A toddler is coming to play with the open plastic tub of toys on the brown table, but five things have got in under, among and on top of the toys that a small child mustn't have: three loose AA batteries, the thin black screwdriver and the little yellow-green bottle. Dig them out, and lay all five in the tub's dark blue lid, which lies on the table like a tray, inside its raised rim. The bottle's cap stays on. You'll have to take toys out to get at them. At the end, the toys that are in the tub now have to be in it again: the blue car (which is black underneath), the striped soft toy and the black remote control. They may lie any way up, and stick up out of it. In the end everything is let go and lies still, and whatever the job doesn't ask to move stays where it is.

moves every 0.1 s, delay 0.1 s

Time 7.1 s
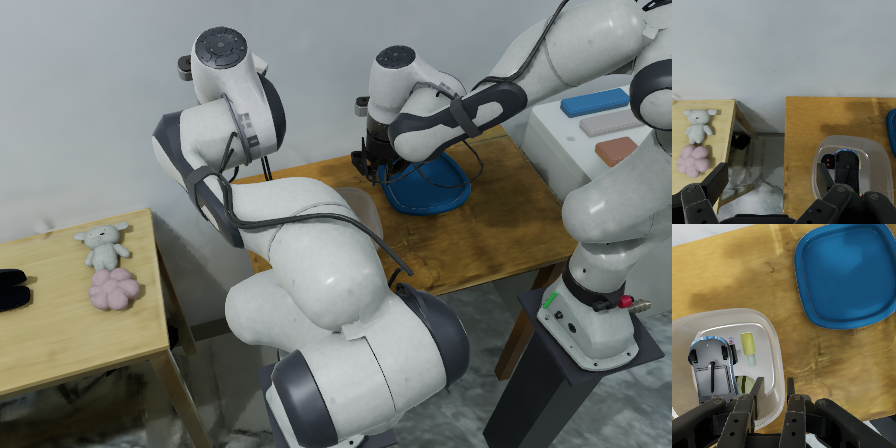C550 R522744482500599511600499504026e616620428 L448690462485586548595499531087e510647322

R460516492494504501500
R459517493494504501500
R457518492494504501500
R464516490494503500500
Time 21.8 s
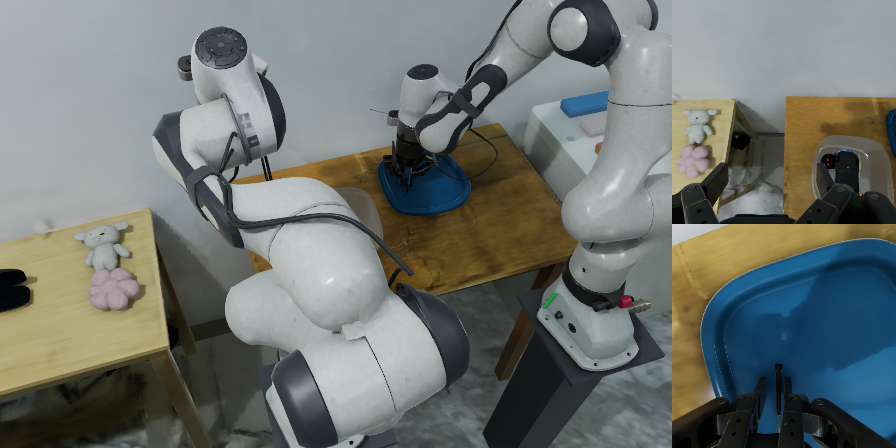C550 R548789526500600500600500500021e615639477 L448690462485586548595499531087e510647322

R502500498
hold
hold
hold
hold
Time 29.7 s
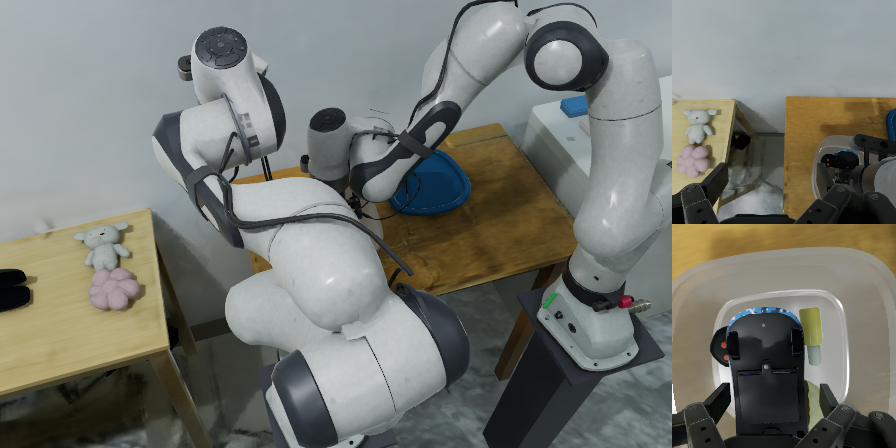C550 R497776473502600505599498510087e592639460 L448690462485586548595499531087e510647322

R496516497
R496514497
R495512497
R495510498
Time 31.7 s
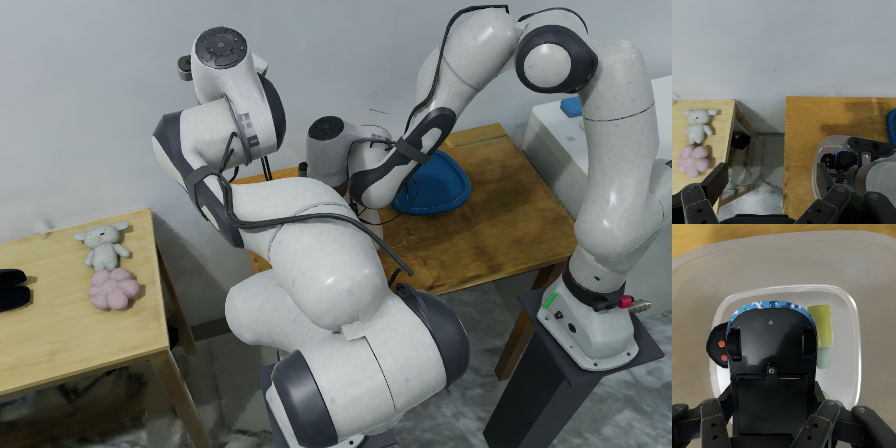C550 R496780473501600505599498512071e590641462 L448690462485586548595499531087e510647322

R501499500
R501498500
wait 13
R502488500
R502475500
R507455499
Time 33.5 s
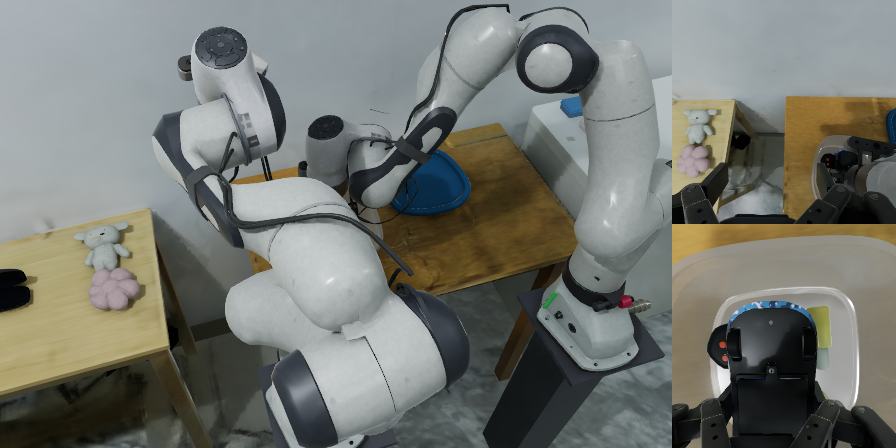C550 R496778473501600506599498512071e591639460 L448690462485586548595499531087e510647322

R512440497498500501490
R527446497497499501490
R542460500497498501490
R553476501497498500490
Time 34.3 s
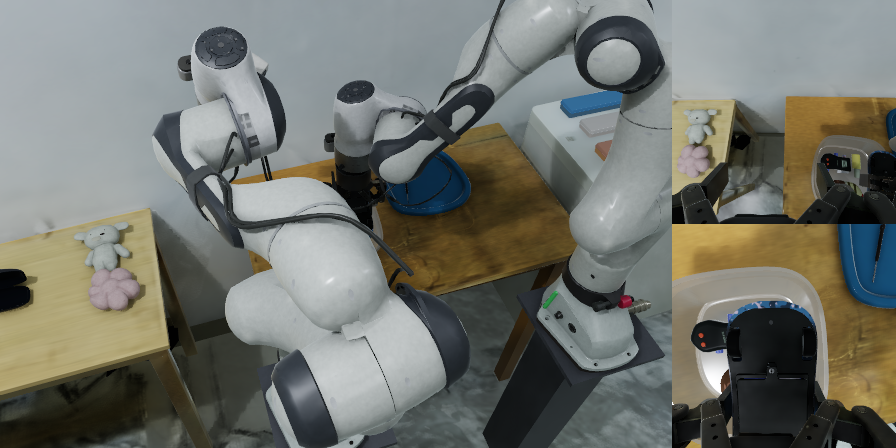C550 R515761474503600503599497510071e607625446 L448690462485586548595499531087e510647322

R537498501499498503490
R538497501499498503490
R543497502499498503490
R534497503500497503490
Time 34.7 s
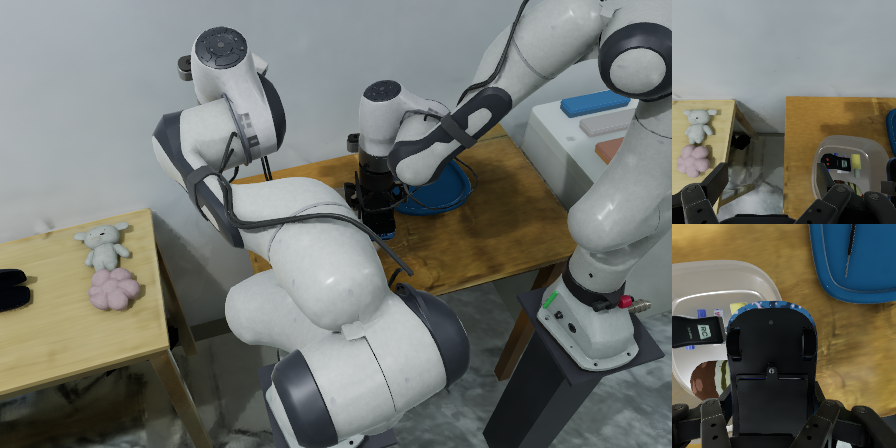C550 R528761474503600501600497509071e614621437 L448690462485586548595499531087e510647322

R536497504501497503490
R538497504501497503490
R543497505500497503490
R534497506501498503490
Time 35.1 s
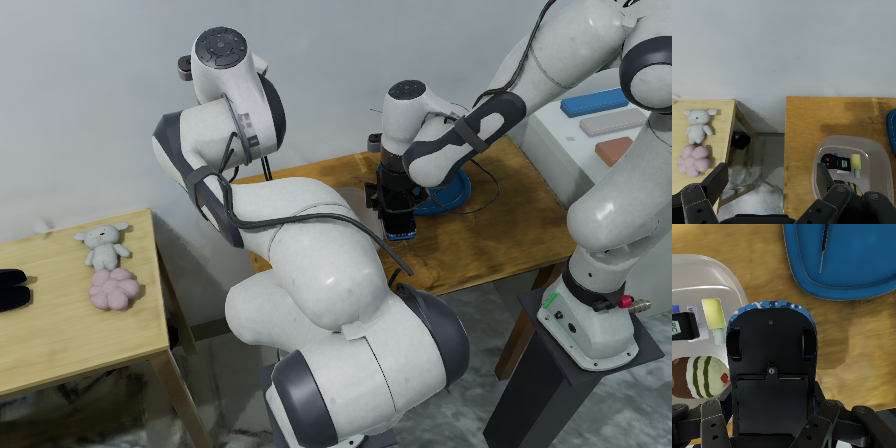C550 R538761473502600500599498510071e618620429 L448690462485586548595499531087e510647322

R533505508501498503490
R531514506501498503490
R532522505500497503490
R524533504499497503490
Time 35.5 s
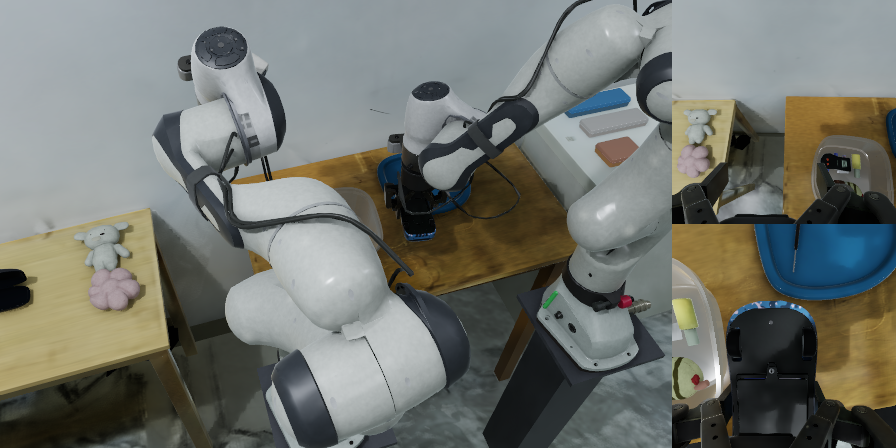C550 R548764474502600501599498510071e620619424 L448690462485586548595499531087e510647322

R515541504499498503490
R505545503498498503490
R498539502497498502490
R494538499496499502490
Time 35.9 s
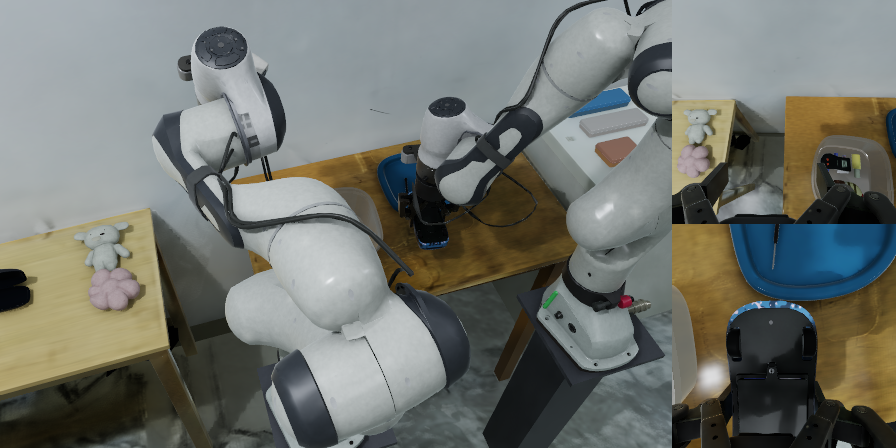C550 R555773475502600503599498511071e618620430 L448690462485586548595499531087e510647322

R492533498496500503490
R491529499497500503490
R491526500497500503490
R491522501497500503490
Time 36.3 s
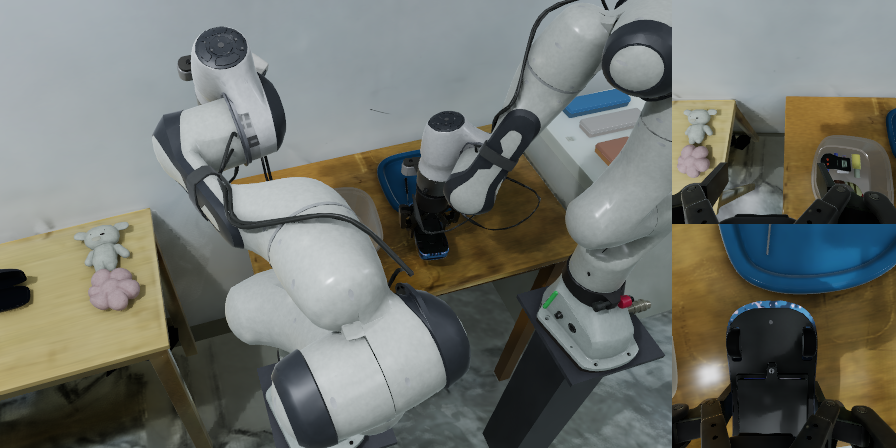C550 R556781475502600502599498512071e615622441 L448690462485586548595499531087e510647322

R490519500498500503490
R488516499498499502490
R488515498
R488515498
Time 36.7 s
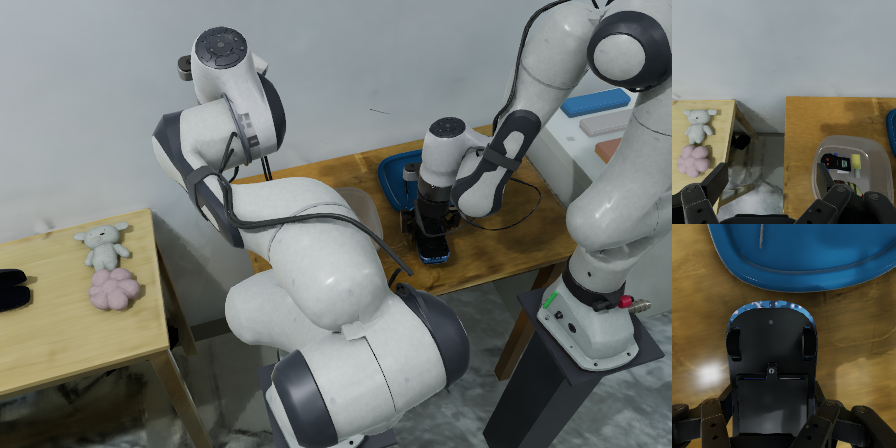C550 R556785475502600501599498511071e613623447 L448690462485586548595499531087e510647322

R488515499498500503490
R489512499498500503490
R490510499498500502490
R490508500
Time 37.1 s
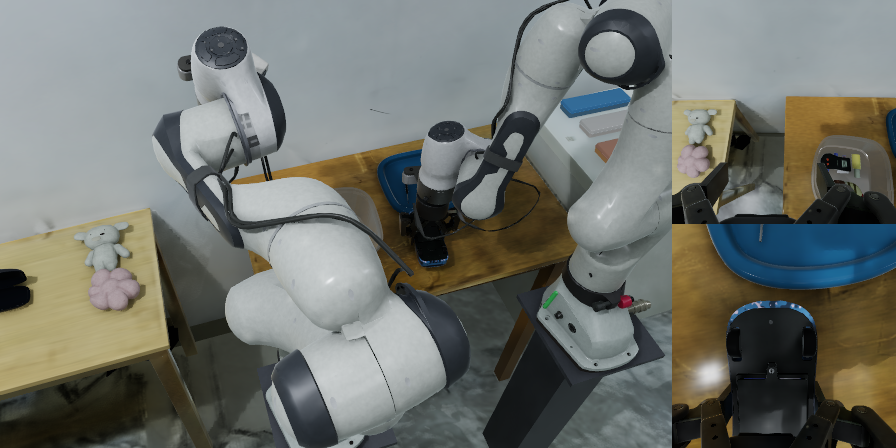C550 R556788474502600501599498511071e612625449 L448690462485586548595499531087e510647322

R489506500
R489505500
R490505500
R492505500499499502517
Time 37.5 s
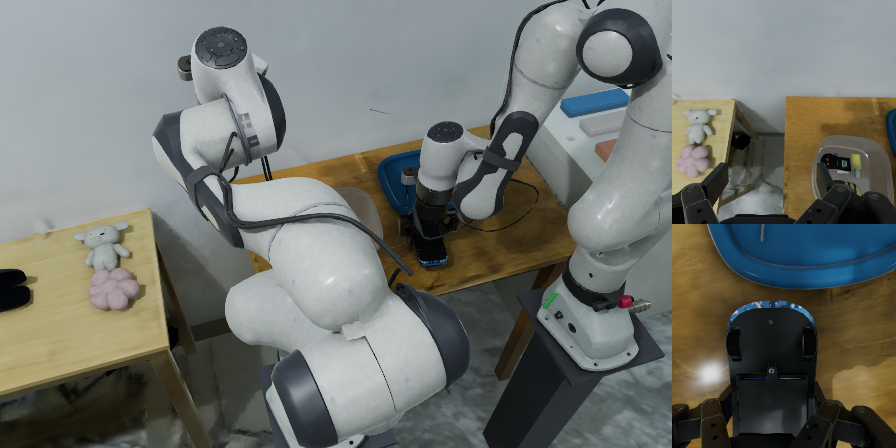C550 R555788475501600501599499511071e611625450 L448690462485586548595499531087e510647322

R494505500499500502517
R497504499499500501517
R499502499500500500513
hold
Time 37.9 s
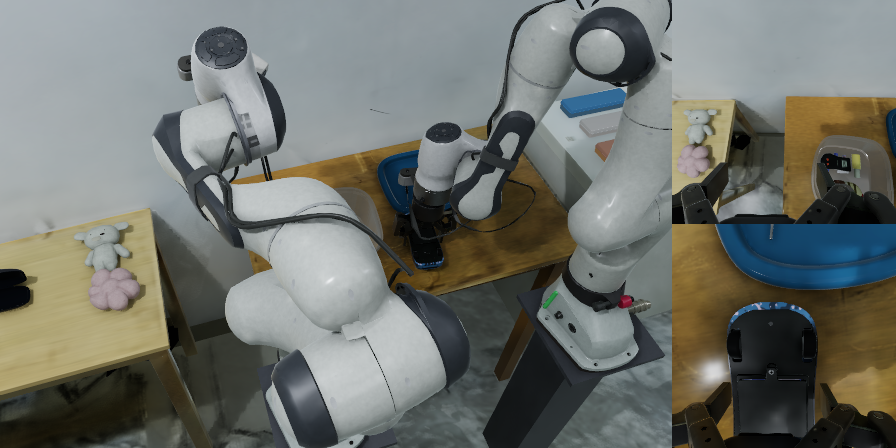C550 R553789475500600500599500512087e610626452 L448690462485586548595499531087e510647322

hold
R502498499
R502498500
R502498501
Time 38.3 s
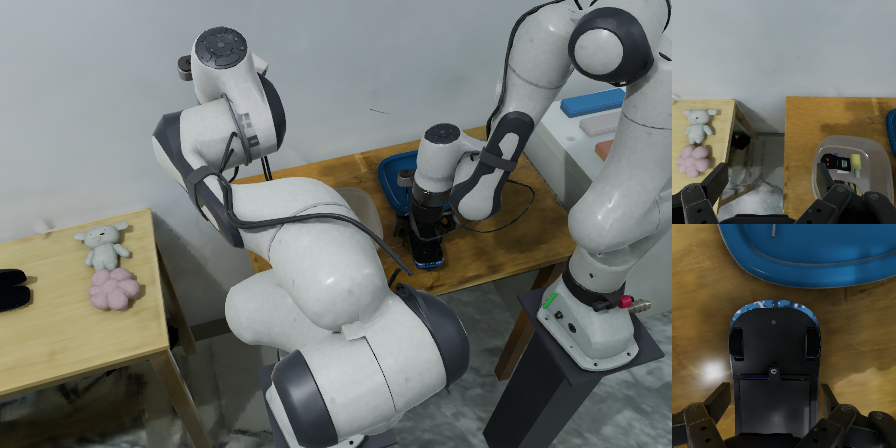C550 R553789475500600500599500512087e610626453 L448690462485586548595499531087e510647322

R502498501
R502498501
R502498501
R502498501
R502498501
R502498501
R502498501
R502498501
R502499500
R502499500
R502500499
R502500499
R502500499
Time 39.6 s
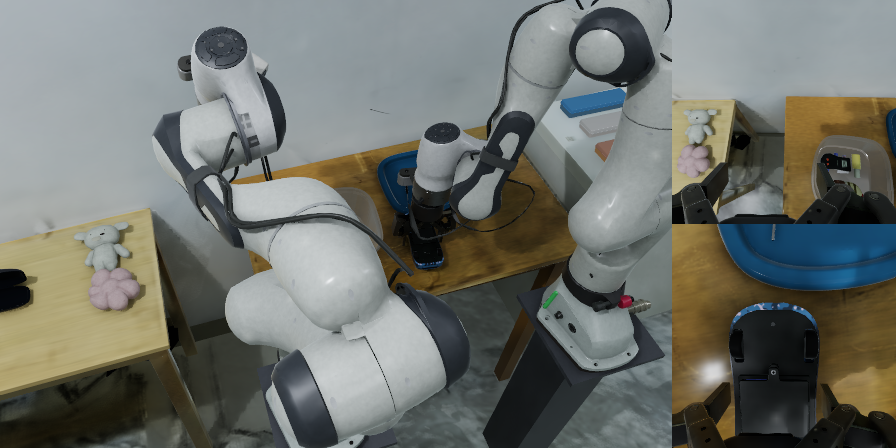C550 R553789475500600500599500512087e610626452 L448690462485586548595499531087e510647322

R502500499
hold
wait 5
R499486500
R499472500
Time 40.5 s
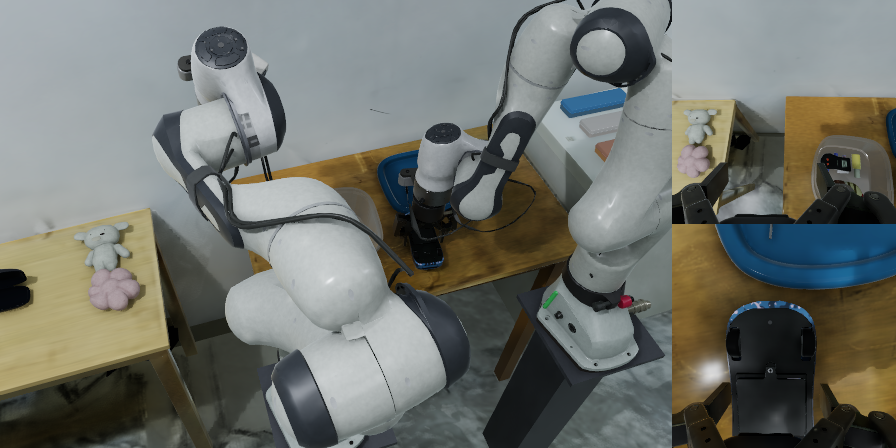C550 R554789475500600500599500511087e611625450 L448690462485586548595499531087e510647322

R500458500500492500500
R502449501501484500500
R502447502503477500500
R501449503504473500500
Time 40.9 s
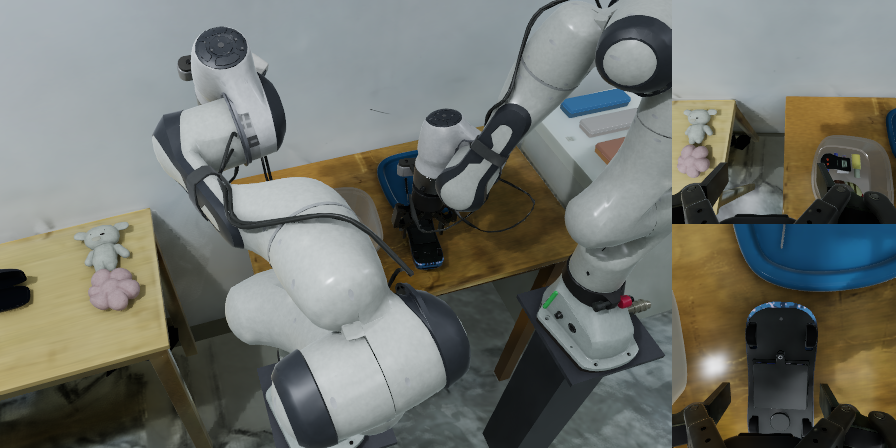C550 R553777474499600497598501520087e616621438 L448690462485586548595499531087e510647322

R494456502504471500500
R486462500502470500500
R474472499501470501500
R464478499499470501500
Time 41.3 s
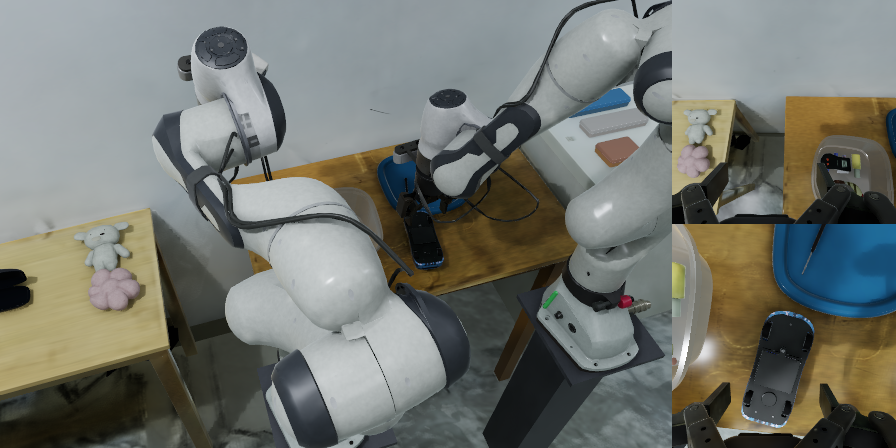C550 R553765476501600503589498546087e621619423 L448690462485586548595499531087e510647322

R453486501498470501475
R447492502497469501474
R442498503496469500475
R438504501495469500490
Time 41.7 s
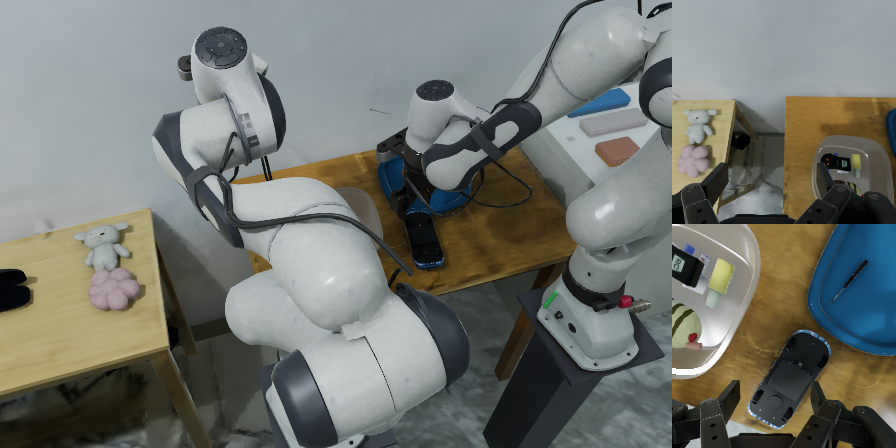C550 R543760477500600506573496569061e620619424 L448690462485586548595499531087e510647322

R435507501494469500500
R434509500494469500500
R434509501494469500500
R434508501495469501500
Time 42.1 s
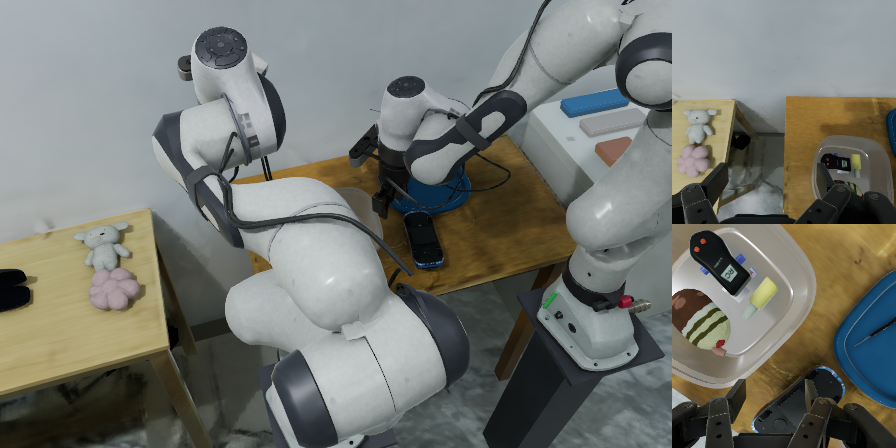C550 R529760478500600506550495586062e615621436 L448690462485586548595499531087e510647322

R434508502495469501500
R435507503496469500500
R436508505496470500500
R438509506496473500500
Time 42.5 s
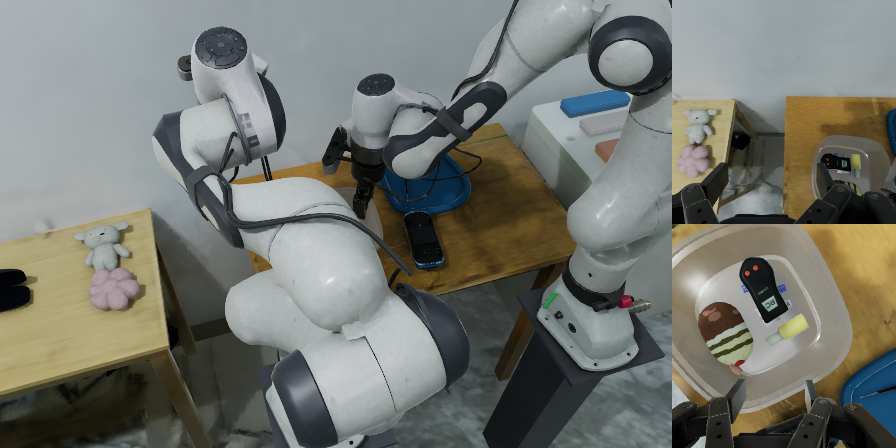C550 R512759479498600505520496598062e608626448 L448690462485586548595499531087e510647322

R447510506496478500500
R454513508496481500500
R460514508497482500500
R464514508498483499500
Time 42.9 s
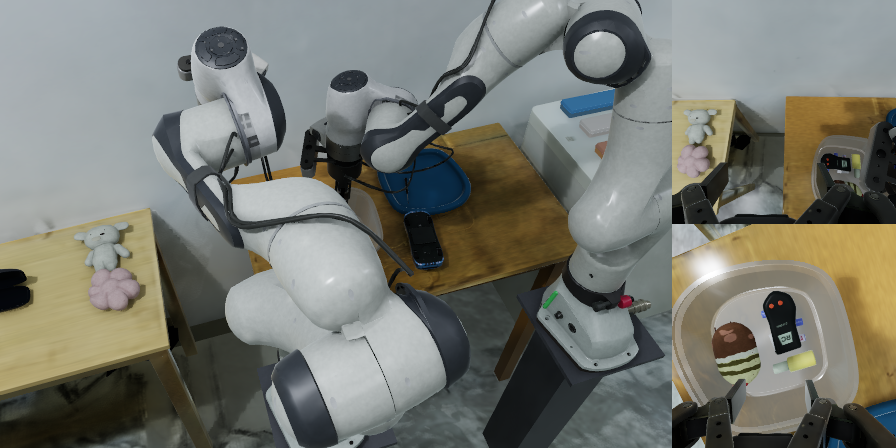C550 R501760480497600503502497600062e603630455 L448690462485586548595499531087e510647322

R468514507498485499500
R473513506498489499500
R477514506498490500500
R481516507498490500500
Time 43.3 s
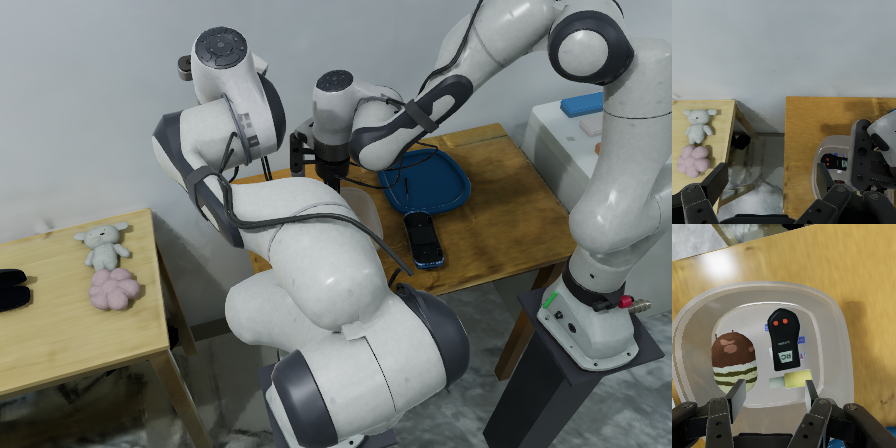C550 R497761480497600502493498600062e600633459 L448690462485586548595499531087e510647322

R483517508498490500500
R484518508499490500500
R483519508499490500500
R484517506499492500500
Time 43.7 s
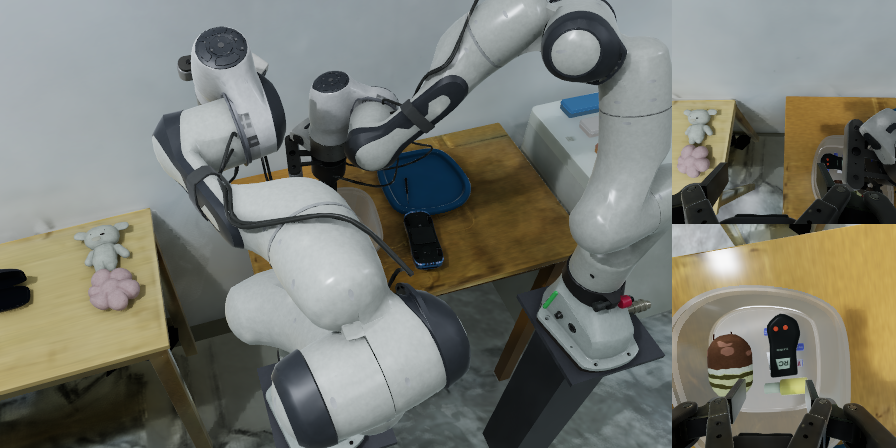C550 R495763482497600502484498599062e598635461 L448690462485586548595499531087e510647322

R485515505498494500500
R487513505498496500500
R488511505499496500500
R489511505499497500500
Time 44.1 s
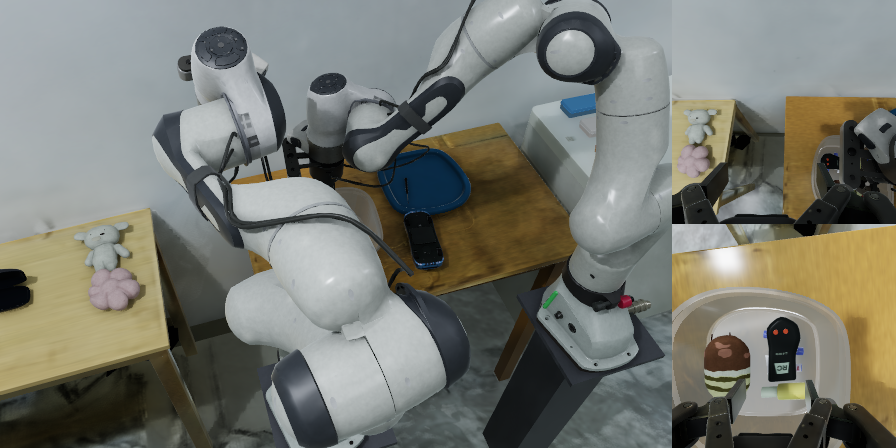C550 R494764482497600501482498598062e597637462 L448690462485586548595499531087e510647322

R490511504499497500500
R491510503
R493509502
R496506501
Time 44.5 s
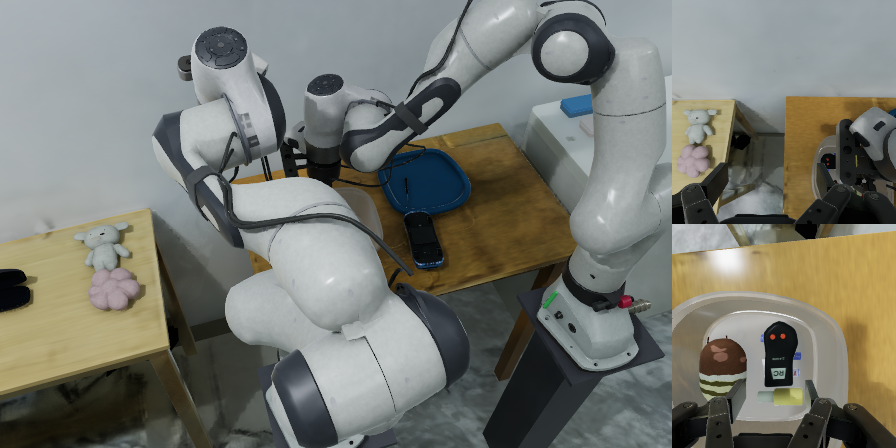C550 R492766483496600501480499598062e596638464 L448690462485586548595499531087e510647322

R499502500
R501498500
R502496500
R502496500
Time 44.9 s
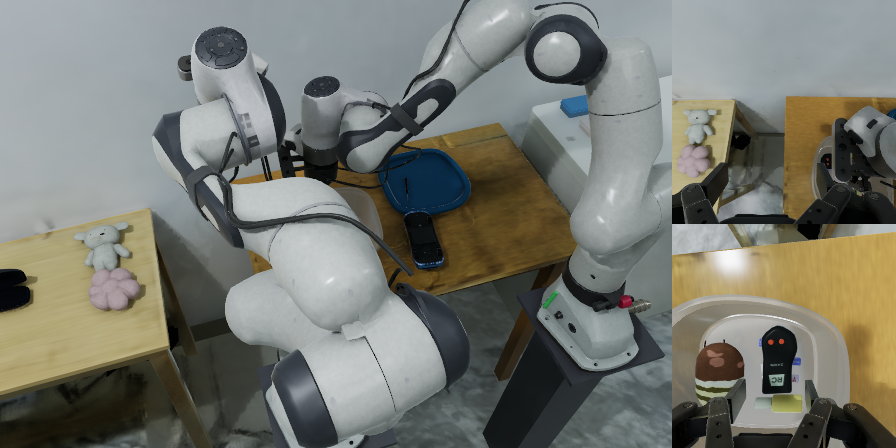C550 R491767483496600500480500598062e595640465 L448690462485586548595499531087e510647322

R503496499
R503496499
R503497500
R503497500
R503498499
R503499499
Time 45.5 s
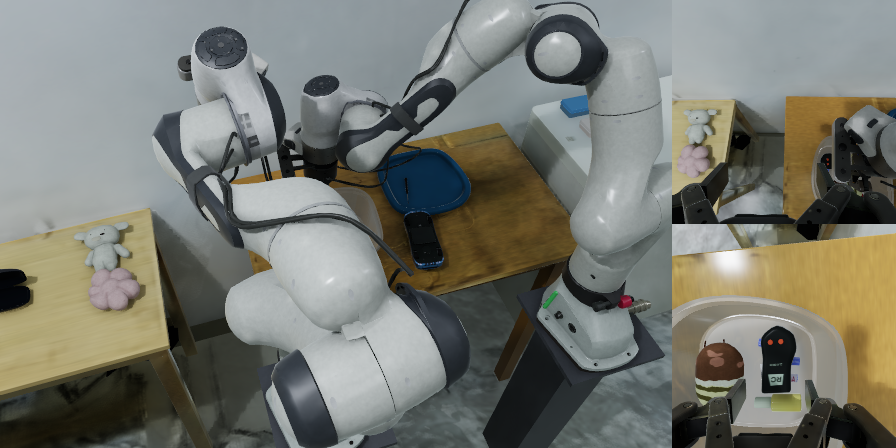C550 R491766483497600500480499598062e595640465 L448690462485586548595499531087e510647322

R503500498
R503501498
R503501498
R502501498
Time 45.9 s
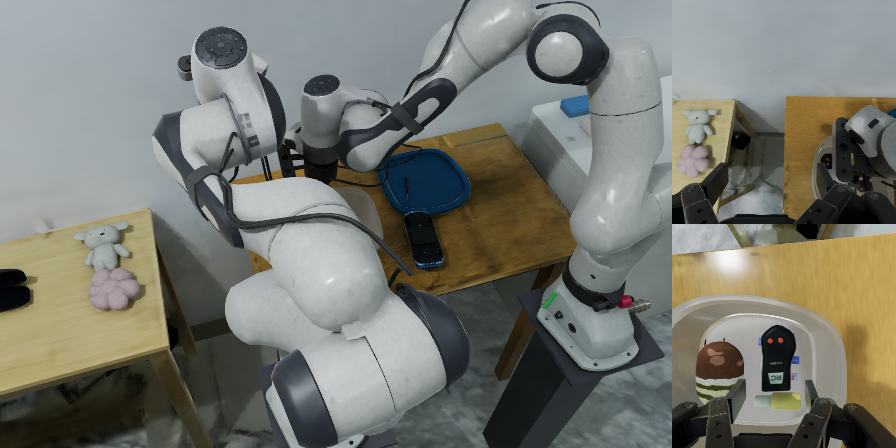C550 R491766483497600500479499598062e595639465 L448690462485586548595499531087e510647322

hold
hold
hold
hold
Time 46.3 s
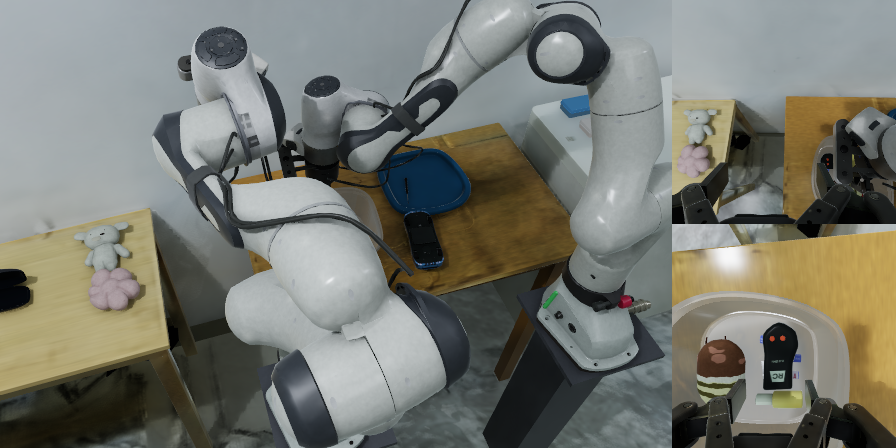C550 R492766483497600501479499598062e595639464 L448690462485586548595499531087e510647322

hold
R496511501
R494523501500501500500
R495534501
R495540500
R495541499
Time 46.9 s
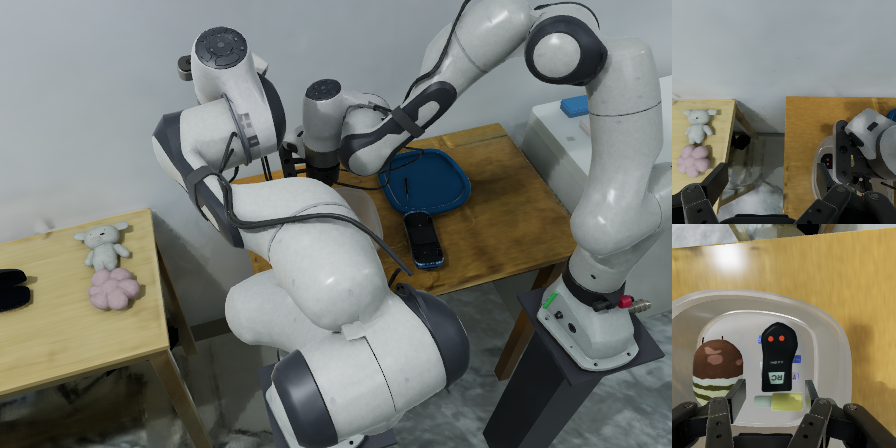C550 R492772483497600501479499598062e593641466 L448690462485586548595499531087e510647322

R495537499
R495527500
R494518501
R494511502
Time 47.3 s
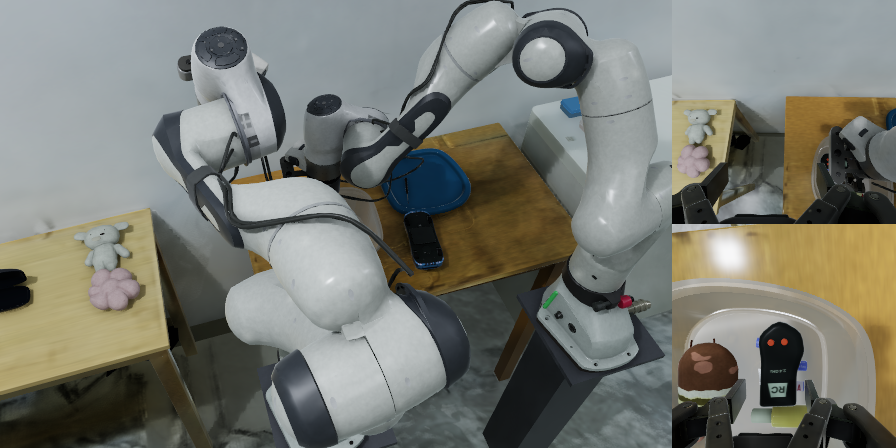C550 R493779482497600500479500598062e591644467 L448690462485586548595499531087e510647322

R493507502
R493507502
R494507502
R494507502
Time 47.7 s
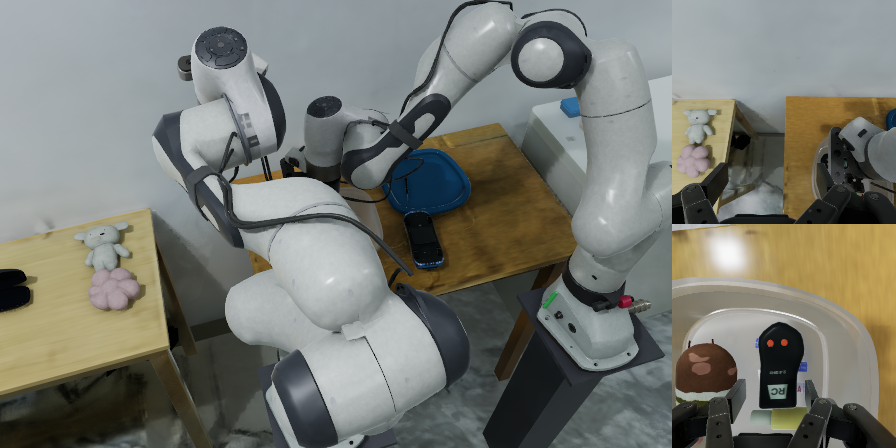C550 R493779482497600501480499598062e590645468 L448690462485586548595499531087e510647322

R494510502
R495512502
R496513502
R497509501
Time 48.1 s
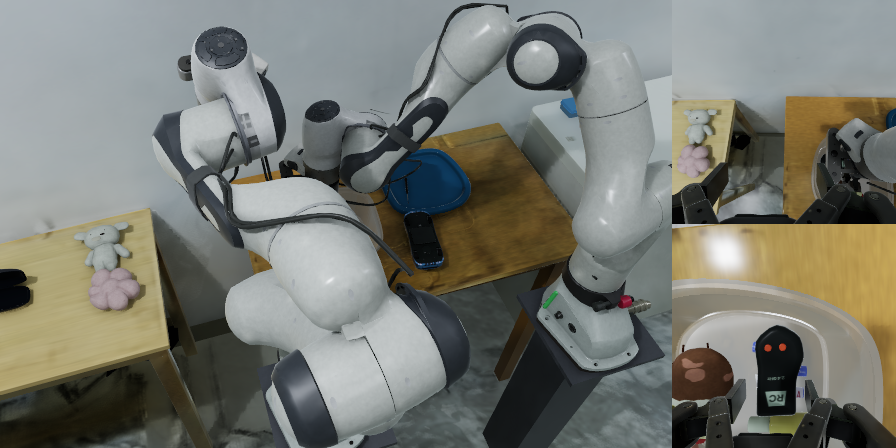C550 R492782483497600501480499598062e589646468 L448690462485586548595499531087e510647322

R498508501
R498507501
R498508501
R498508501
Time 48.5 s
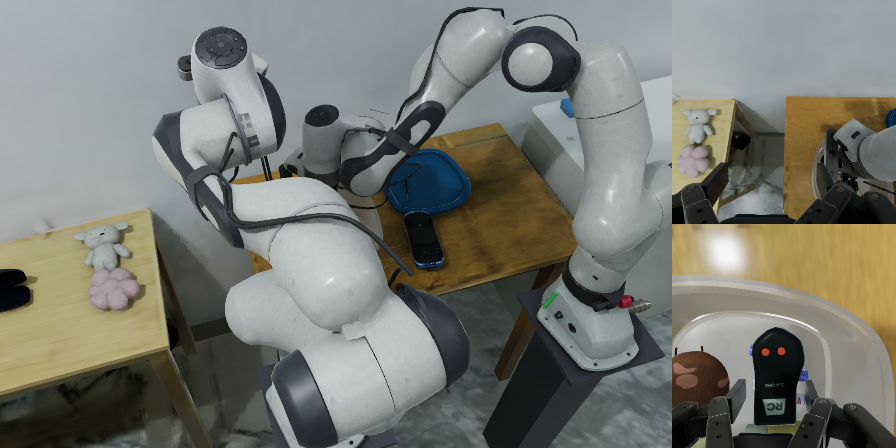C550 R492785483497600501480499598062e588648469 L448690462485586548595499531087e510647322

R498505501
R499503501
hold
hold
